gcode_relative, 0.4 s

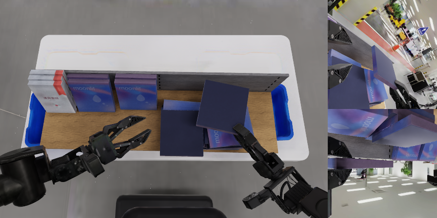R 332 -218 274, 79 61 -1, 0 1 100, 19. L 332 67 312, 54 -81 -23, -79 -38 -49, 37. Camera 165 3 1002, 30 1 -95, 2 -100 0

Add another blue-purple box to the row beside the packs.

T1 G91 G1 X31.4 Y27.8 Z27.1 A-0.2 B0.1 C-6.3 S0.0
T2 G91 G1 X4.1 Y-19.3 Z-1.3 A5.0 B-9.5 C-0.3 S37.7
